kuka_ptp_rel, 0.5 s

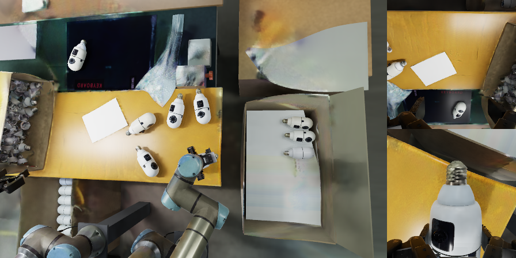R joints 63 -89 131 -128 -87 -137, 407 -285 65, -3 8 -100, -93 -36 0, 69. L joints 72 -126 113 -104 -82 -16, 377 307 409, 46 0 -89, -1 100 0, 88. Camera 487 -483 1192, 6 19 -98, 2 -98 -19

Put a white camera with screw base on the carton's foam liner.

R: PTP_REL {A1 -2.32, A2 1.13, A3 -1.25, A4 0.31, A5 -0.03, A6 14.53}
R: GRIP(28.7)
